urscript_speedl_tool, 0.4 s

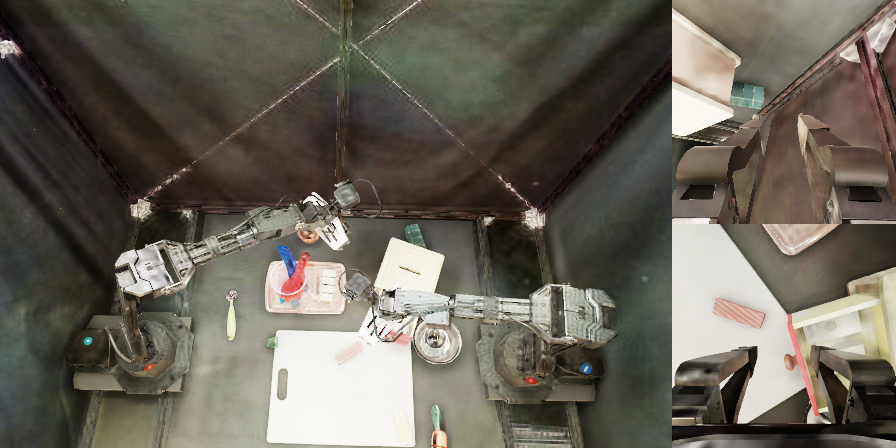R 115 1115 280, -16 99 6, 62 5 78, 47. L 38 1079 527, 53 79 32, -52 0 85, 20. Camera 1253, 1 90 44, 100 -2 0

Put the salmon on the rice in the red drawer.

speedl(in_tool([0.032, -0.073, -0.008, 0.05, -0.22, -1.40]), a=5) # right
rq_move(52) # right
speedl(in_tool([0.000, 0.000, 0.000, 0.00, 0.00, 0.00]), a=5) # left
rq_move(164) # left
